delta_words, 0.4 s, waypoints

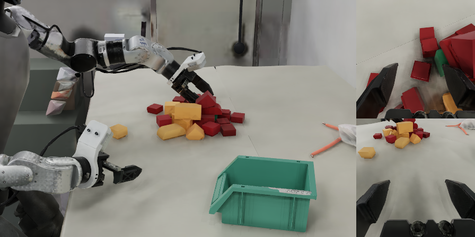R -116 479 886, 57 30 76, 79 3 -61, 82. L 74 470 1230, 76 63 -15, -31 15 -94, 67. Camera 516, 0 39 92, 100 0 0

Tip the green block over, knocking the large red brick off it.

R right 0 L right 4 down 24 near 2 tipnear 7 ccw 6 tipleft 4 close 1
